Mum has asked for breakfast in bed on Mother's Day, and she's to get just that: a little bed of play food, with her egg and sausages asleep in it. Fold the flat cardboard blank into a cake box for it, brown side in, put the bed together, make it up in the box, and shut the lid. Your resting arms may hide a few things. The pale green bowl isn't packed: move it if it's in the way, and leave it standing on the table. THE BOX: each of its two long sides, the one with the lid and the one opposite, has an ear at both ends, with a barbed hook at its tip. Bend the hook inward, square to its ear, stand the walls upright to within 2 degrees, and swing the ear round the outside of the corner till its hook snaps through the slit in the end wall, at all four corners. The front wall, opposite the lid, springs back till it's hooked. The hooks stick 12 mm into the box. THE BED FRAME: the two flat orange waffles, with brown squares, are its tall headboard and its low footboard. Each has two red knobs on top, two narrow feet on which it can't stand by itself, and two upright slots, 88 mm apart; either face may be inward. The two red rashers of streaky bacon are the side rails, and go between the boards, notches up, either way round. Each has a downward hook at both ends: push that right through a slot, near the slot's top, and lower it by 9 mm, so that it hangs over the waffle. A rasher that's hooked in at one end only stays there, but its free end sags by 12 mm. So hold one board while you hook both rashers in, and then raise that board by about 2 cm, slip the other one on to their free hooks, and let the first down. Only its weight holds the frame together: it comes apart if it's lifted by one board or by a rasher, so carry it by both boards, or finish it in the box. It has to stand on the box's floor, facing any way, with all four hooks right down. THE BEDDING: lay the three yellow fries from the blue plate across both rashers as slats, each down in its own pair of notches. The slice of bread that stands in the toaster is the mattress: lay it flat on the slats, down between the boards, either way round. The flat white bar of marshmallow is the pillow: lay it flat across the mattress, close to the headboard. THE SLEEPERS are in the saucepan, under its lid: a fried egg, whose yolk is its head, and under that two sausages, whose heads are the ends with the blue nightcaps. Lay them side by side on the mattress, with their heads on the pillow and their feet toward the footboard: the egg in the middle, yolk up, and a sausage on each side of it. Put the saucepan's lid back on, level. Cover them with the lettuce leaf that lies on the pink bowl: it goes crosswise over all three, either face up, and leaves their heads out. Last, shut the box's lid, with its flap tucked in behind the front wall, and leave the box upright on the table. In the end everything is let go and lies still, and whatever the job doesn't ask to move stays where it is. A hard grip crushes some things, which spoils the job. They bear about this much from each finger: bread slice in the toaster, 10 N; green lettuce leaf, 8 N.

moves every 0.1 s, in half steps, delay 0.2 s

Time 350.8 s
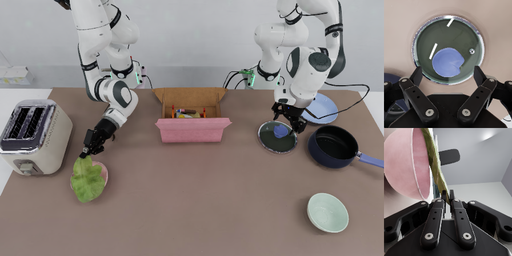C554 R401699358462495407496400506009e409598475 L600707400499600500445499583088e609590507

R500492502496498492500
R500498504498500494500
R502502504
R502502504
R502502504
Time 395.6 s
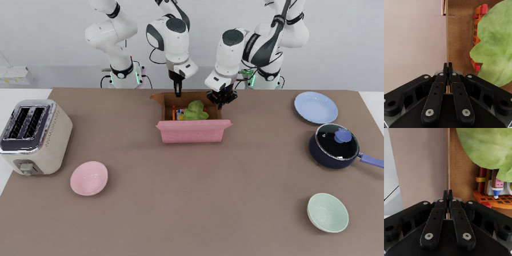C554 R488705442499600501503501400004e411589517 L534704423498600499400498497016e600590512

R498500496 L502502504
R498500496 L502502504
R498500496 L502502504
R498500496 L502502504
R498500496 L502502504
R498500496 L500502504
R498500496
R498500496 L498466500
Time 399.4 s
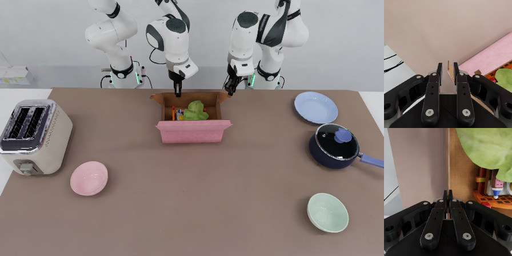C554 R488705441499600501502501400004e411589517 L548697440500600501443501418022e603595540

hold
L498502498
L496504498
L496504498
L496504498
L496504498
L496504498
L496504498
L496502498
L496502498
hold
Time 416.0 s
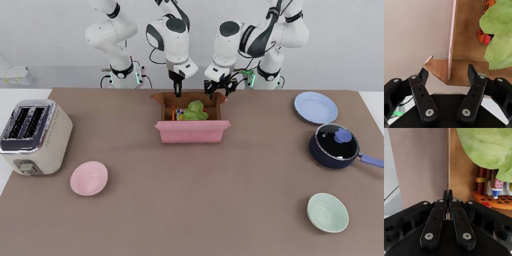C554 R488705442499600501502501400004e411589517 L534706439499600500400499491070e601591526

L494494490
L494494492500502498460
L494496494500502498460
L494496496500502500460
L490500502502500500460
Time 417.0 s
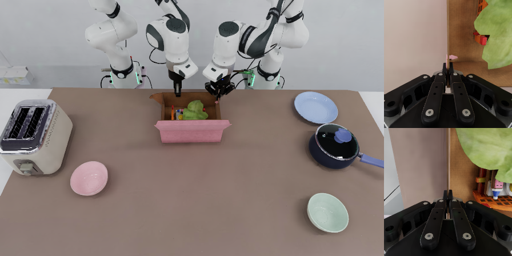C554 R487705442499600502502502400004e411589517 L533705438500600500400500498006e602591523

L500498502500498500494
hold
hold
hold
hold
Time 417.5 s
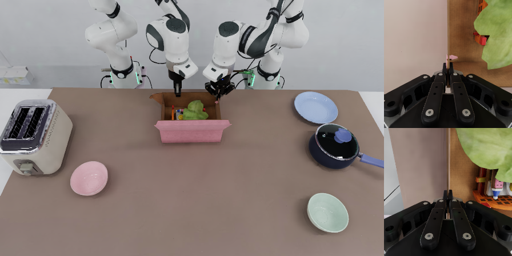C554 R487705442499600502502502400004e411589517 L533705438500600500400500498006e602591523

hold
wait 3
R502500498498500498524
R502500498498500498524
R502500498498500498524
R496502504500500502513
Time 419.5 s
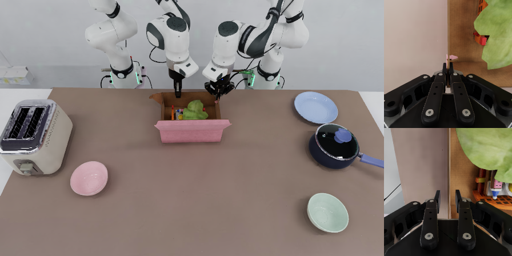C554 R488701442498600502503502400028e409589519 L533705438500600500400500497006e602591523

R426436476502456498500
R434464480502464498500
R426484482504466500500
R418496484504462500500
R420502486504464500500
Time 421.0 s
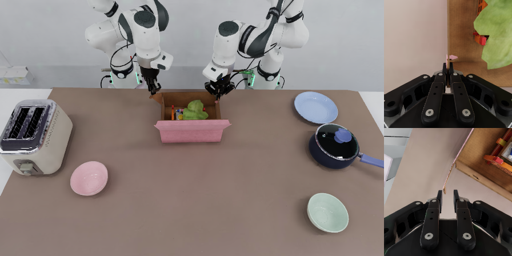C554 R459695437495600505553507416022e398590528 L533705438500600500400500497006e602591523

R480508500492484490500
R482506498492486490500
R486502498492490492500
R490498498494492492500
R494494498494494494500
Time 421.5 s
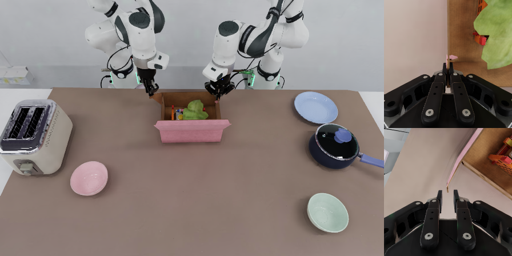C554 R456697437497600503559504419022e396591530 L533705438500600500400500497006e602591523

R494492496494496494500
R496492496494496494500
R496494496496496494500
R494494498496496494500
R496496500
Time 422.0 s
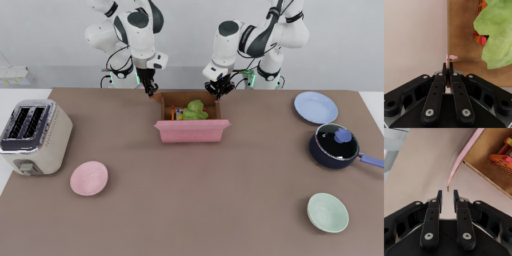C554 R456697437498600501560502420022e395592531 L533705438500600500400500497006e602591524

hold
hold
hold
hold
hold
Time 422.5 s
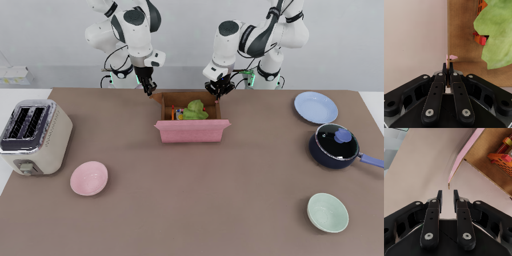C554 R455697437500600499561499421022e393592533 L533705438500600500400500497006e602591524

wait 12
R504520498
R504538498
R504556498
R502564500
R500550502
R500530502
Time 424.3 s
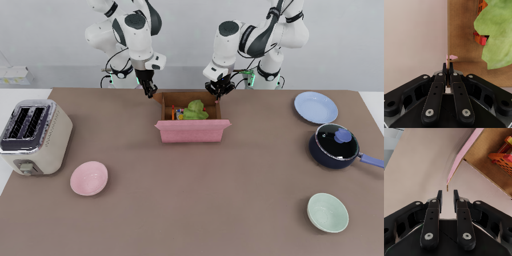C554 R455702436500600499561499421022e394592531 L534705438500600500400500497006e602591524

R500512502
hold
hold
R500500502500500500478
R500500504500500500478
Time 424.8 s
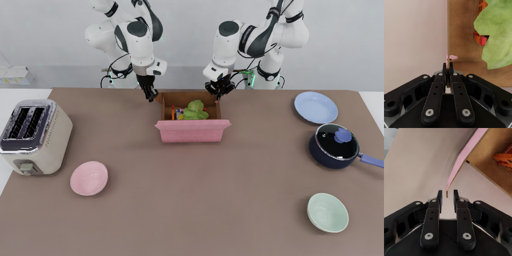C554 R455706436499600500561500421022e396591528 L534705438500600500400500497006e602591524

R500500504500500500479
R500500504500500500493
hold
hold
hold
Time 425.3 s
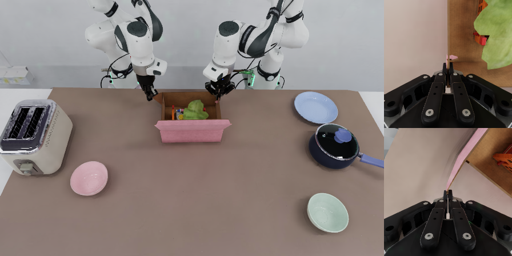C554 R455706436499600500561500421004e396591528 L534705438500600500400500497006e602591524

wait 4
R502500500500484500497
R504500498500468500497
R506500496500456500497
R506500492500452500497
R506500490500450500497
R508498486500448500497
R508498484500448502497
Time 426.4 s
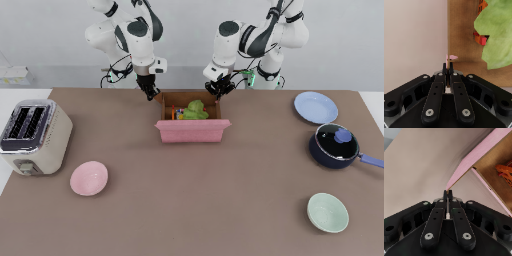C554 R456706437500600500579500438003e396591527 L534705438500600500400500497006e602591524

R508498482498448502497
R508498478498448502497
R508498476498448502497
R508498474498448502497
R508498472498448504497
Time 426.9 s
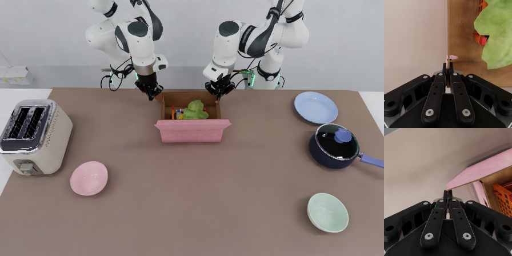C554 R458706437501600501595499468003e394591526 L534705438500600500400500497006e602591524

R508498470498448504497
R508498470498448504497
R508498468498448504497
R508498468498448504497
R508498466498448504497
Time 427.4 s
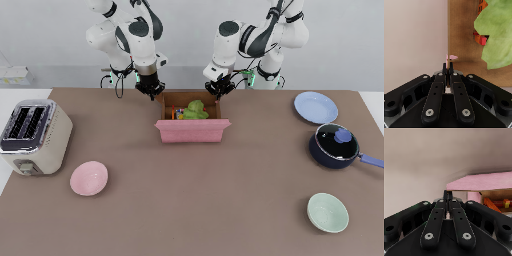C554 R459706438502600501600498501003e392591524 L534705438500600500400500497006e602591524

R508498466498448506497
R508496466498448506497e498496450
R508496468498448506497e492498448
R508496468498448506497
R508496472498448506497
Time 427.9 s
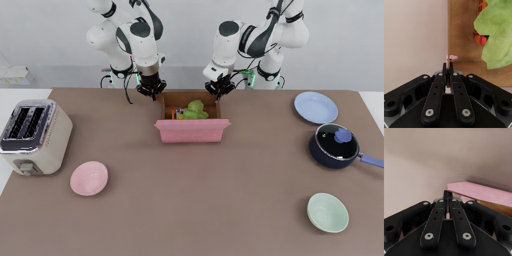C554 R461707437502600501595498531003e391591521 L533705438500600500400500497006e602591524

R506494474498464506497e464508436
R504494478500480504497e474506450
R500494486500490504497
R498494492500496504497
R496494494500496504515
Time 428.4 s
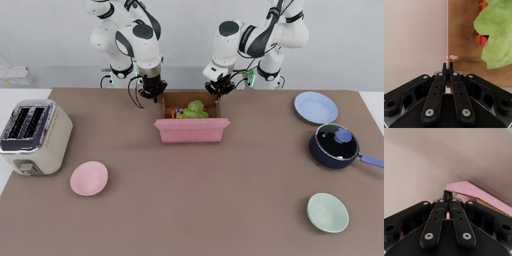C554 R462707434501600501585499553003e385592512 L533705438500600500400500497006e602591524

R496494494500498504515
R496494494500498504515
R494494492
R490492488
R490492486
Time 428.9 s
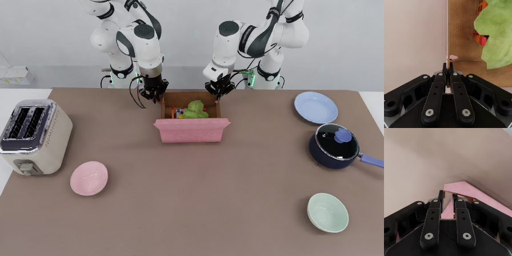C554 R463707435501600501584499555018e385592511 L533705438500600500400500497006e602591524

R492492486
R496494490
R498498496
hold
hold
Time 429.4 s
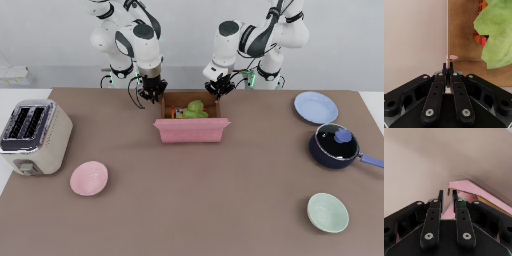C554 R462706433500600501584500554018e384592511 L533705438500600500400500497006e602591524

hold
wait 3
R500478500498504500500
R502454500498506502500
R504446500496518506500
R508444502492530508500e476508506
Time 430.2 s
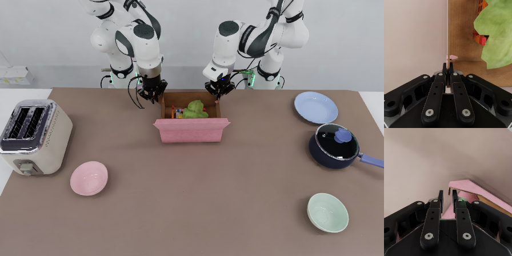C554 R462705433499600501585501553018e384592511 L533705438500600500400500497006e602591524

R510450504490540508500e482506504
R512456508492544508500
R516458510494546504500
R518458510496548502500
R520462510498548500540
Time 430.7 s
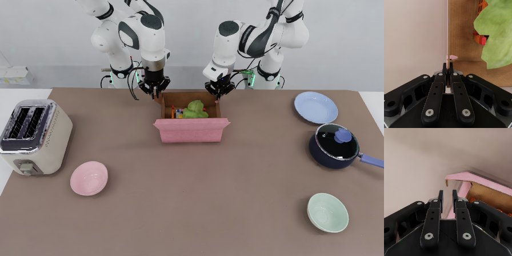C554 R463697433492600497595509530018e384592511 L533705438500600500400500497006e602591524

R522468512500550498540
R522476514502550494540
R524482516504550492540
R522492518504552492527
R520496518506552492515
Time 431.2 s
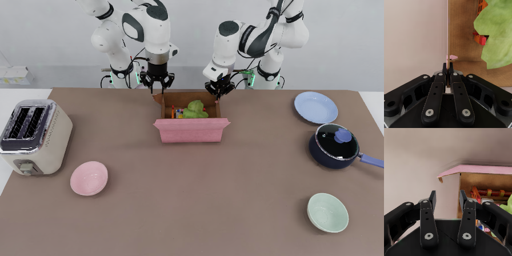C554 R467691434491600496600509498055e385592512 L533705438500600500400500497006e602591524

R518504520506552492500
R518510520506552492500
R518522520506552492500
R516530520504550492500
R514532516504536492500
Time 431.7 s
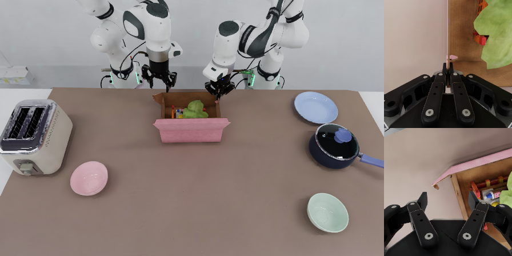C554 R469690437493600499594506466070e385592514 L533705438500600500400500497006e602591524

R512536512502528492500
R512536508502522492500
R512536508502520490500
R512536508502520490500
R512536508502520490500
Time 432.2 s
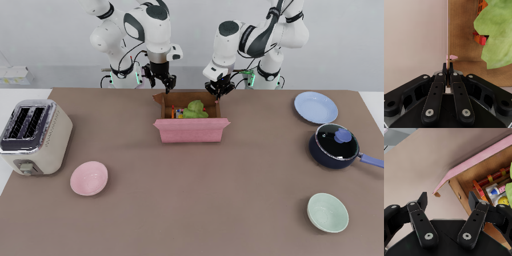C554 R469693438495600499586504449070e386592515 L533705438500600500400500497006e602591524

R510534508502518492500
R510526508502512492500
R510520506504508494500
R512516506504506494500
R512514504504504494500
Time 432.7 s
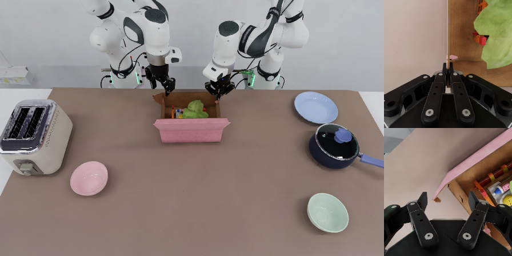C554 R469697438497600498582502442070e386591515 L533705438500600500400500497006e602591524

R512514504504504494500
R508514502
R504512502
R502506500
hold
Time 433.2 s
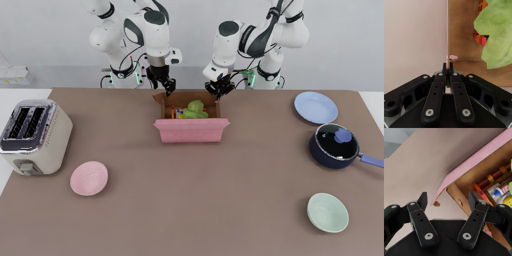C554 R470698439499600500580501440070e387591516 L533705438500600500400500497006e602591524

hold
hold
hold
hold
hold
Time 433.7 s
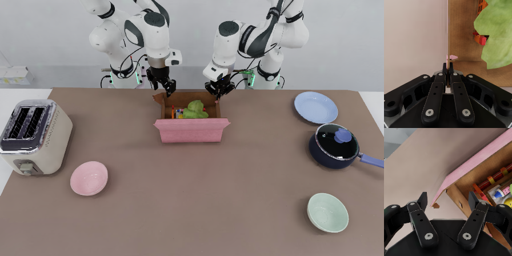C554 R470699439499600500580501441070e388591516 L533705438500600500400500497006e602591524

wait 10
R498518502500498500500
R498534502
R498534502500496500500
R496546502
R496548500500496500500
R498550498
R498546496500496502500
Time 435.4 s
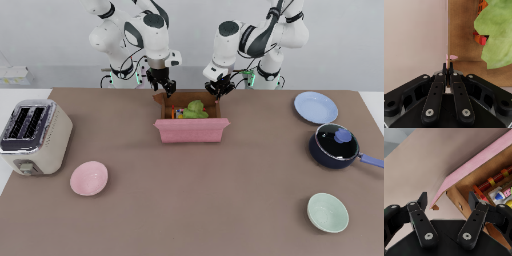C554 R470701439500600500581500442070e388591516 L533705438500600500400500497006e602591523

R498538496
R500530496
R500524498
R500520498
R500520496500484502500
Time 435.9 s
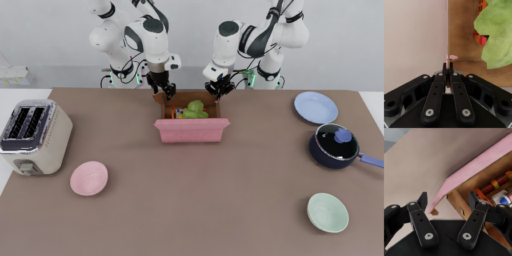C554 R470705439501600500582499443070e390591515 L533705438500600500400500497006e602591523

R500520494500470502500
R500518492500460502500
R502514492500456502500
R504512492498454504500
R504510490498454504500
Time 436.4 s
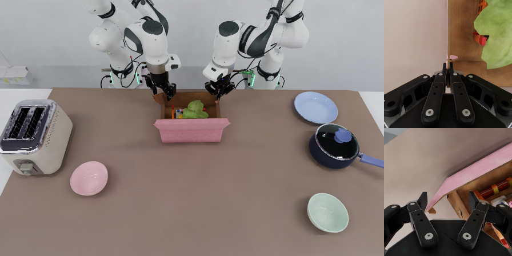C554 R470706439501600501590499455070e390591514 L533705438500600500400500497006e602591523

R504506488498452504500
R502502484496452504500
R500498480496452504500
R500492478494452506500
R498494480494464506500
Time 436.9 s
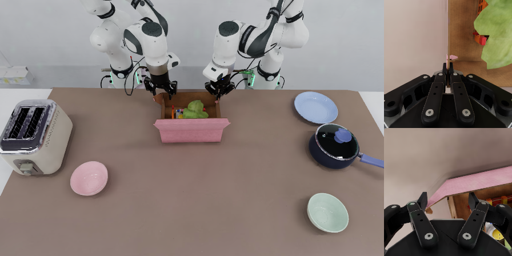C554 R470707439502600502599498484070e389591512 L533705438500600500400500497006e602591523

R496494482494478508500
R494496484496490508500
R494496484496494508500
R494496486496496508460
R494498486496496508460
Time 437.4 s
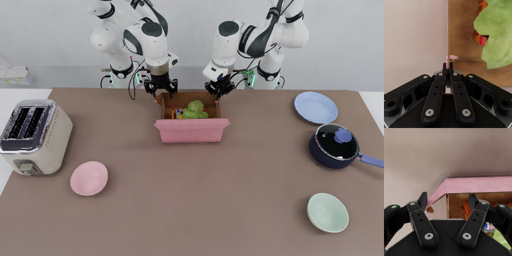C554 R471706438503600502600497500070e389591511 L533705438500600500400500497006e602591523

R496498490498498506460
R500500494498500504460
R502502496498500504461
R502504498498502502470
R502504500500502502481
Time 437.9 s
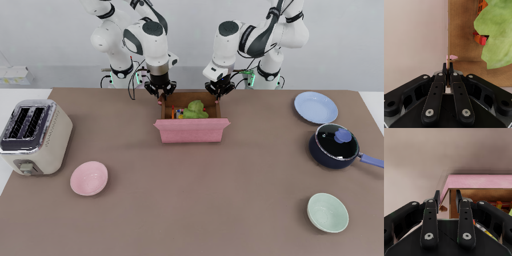C554 R470705436500600500600500503024e389591510 L533705438500600500400500497006e602591523

R500504502500504500494
R498504502500502500494
R498504502500502500494
R498504502
R498504502
R498504502
R498504502
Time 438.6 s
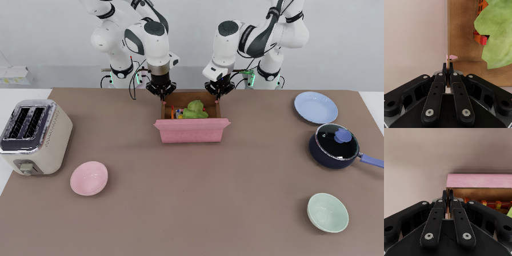C554 R470705436500600500600500503006e389591510 L533705438500600500400500498006e602591523

R498504502
hold
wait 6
R498502502500500500522 L500502500500498500522
R498502502500500500522 L500502500500498500522
R498502502500500500522 L500502500500498500522
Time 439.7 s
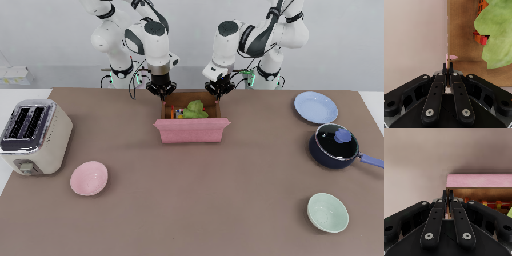C554 R470705436499600500600501502006e389591510 L533705438500600500400500498006e602591523

R502498498500500498512 L498502502500500500511
R506490494
R506486494
R506488496
R504488498
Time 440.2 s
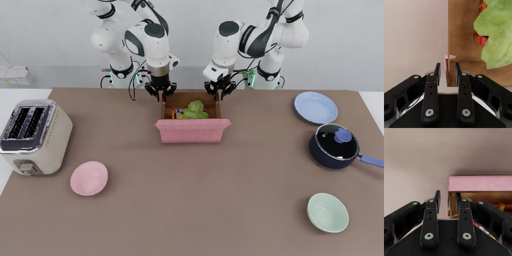C554 R470707437499600500600501502028e390591510 L534705438500600500400500497028e602591523

R504488498
R502490500
R502492502
R500462504 L498466500
R500432506 L500432500
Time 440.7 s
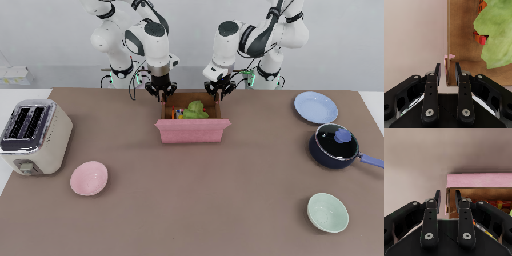C554 R470706436500600499600500502028e389591510 L533705438500600500400500497028e602591524

R490400502502506500500 L516400490500504502500
R480382498504514500500 L534374480500510502500
R460398488502522498500 L558390466500514502500
R444420478502526498500 L576414460502518502500
R434444474502528498500 L584440456502518500500
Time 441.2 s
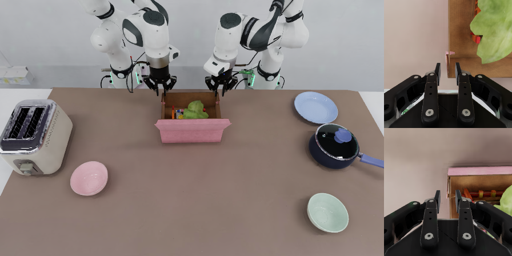C554 R469691433498600499600502497028e386592513 L536692435500600500400500499028e603591527

R446468482502522500500 L568462466504514500500
R444476480502520500500 L572472462502514498500
R436480476502522500500 L578474458502516496500
R424478468502524500500 L590472452502518496500
R436482474500520502500 L576474460502514496500
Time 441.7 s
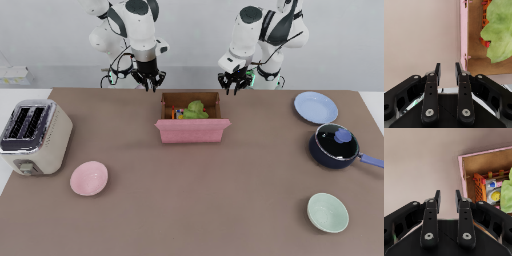C554 R459683428500600500599500483028e381593517 L547687429497600502400497506028e606591529

R432482474500520502500 L580474458502514494500
R428484474498520502500 L584476456500516494500
R418484470498522502500 L594478450500518494500
R432488478500518502500 L578480460502514494500
R426488482500518502500 L582482458502514494540
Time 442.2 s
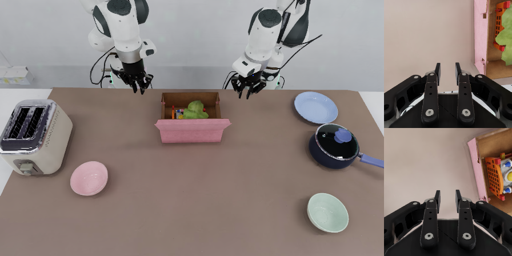C554 R448680422500600500596500471028e380594520 L559685422497600503401497512028e607591528

R422490484500520502500 L584484456504514494540
R412490482500524502500 L594484450504516496540
R428492490500518502500 L578486456504514496540
R452496498500512502500 L582488454504514496534
R476498504 L586488454504516494522
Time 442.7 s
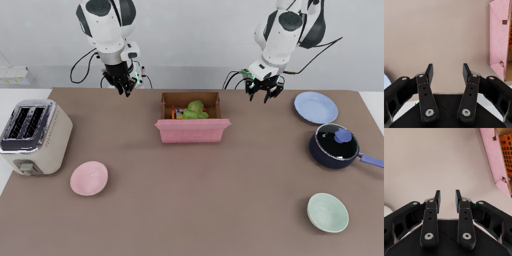C554 R433677416500600500591500458028e378595522 L573683415497600503402496518066e608591526

R488500506 L596486450504516494509
R492502506 L580488460504514494500
R492502506 L584488460504514496500
R492502506 L588488458502516494500
R494502506 L600486454502516494500
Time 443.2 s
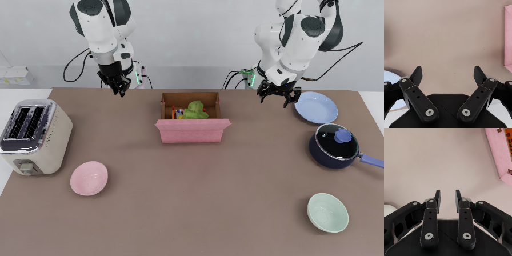C554 R431677416500600500590500456028e377595523 L585683408496600503403496524088e609590522

R498502506 L584488462504514494500
R502502504 L586488462504514496500
R504502504 L590490460504516496500
R502502504 L602488456502516494500
R502504502 L588490464504514494500
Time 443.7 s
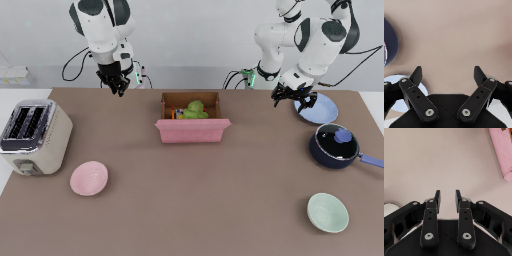C554 R430677416499600500590501456028e376595523 L598682402496600503405495530088e610590517

R500504502 L590490464504514494500
L594490462504516494500
L604490460502516494500
L588490468504514496500
L592492468504514496500
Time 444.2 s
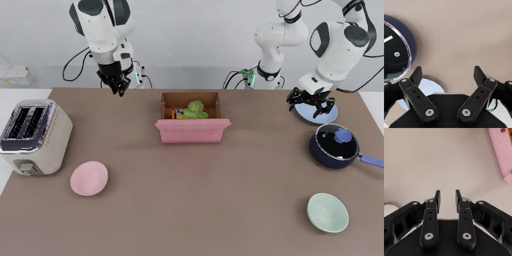C554 R430677417499600500590501456028e376596523 L612682396496600502407495536088e611590512

L596494466504516494500
L606494462502516494500
L590494468504514494500
L592498468504514494500
L596500466502516494500
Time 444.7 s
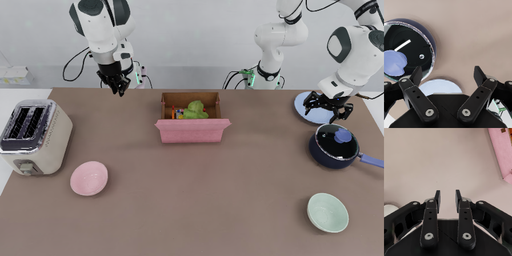C554 R430677417499600500590501456028e376596523 L624682391495600502409495541088e613590507

L602500466502518494500
L592500470502516494500
L582508472504516496500
L570512474504516496500
L562514478504514496500
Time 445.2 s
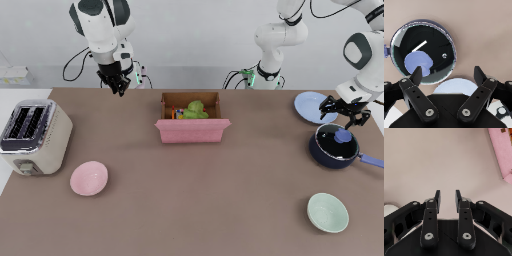C554 R430677417499600500590501456028e376596523 L637683386495600501412495547088e615591500

L556514480502512496500
L552510482502512496500
L548506482500510498500
L544504484500510498500
L542504484500508498500
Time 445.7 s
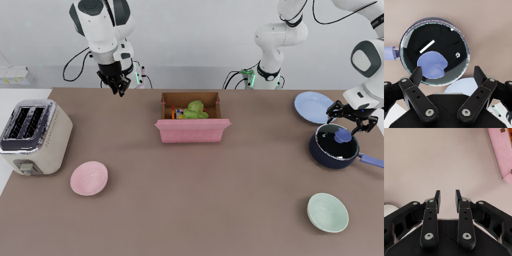C554 R431677417499600500590500456028e376596523 L644687384496600503415495552088e616592495

L540504484500508498500
L540504484500508498500
L534502484500508498500
L530500486500506498500
L526496488
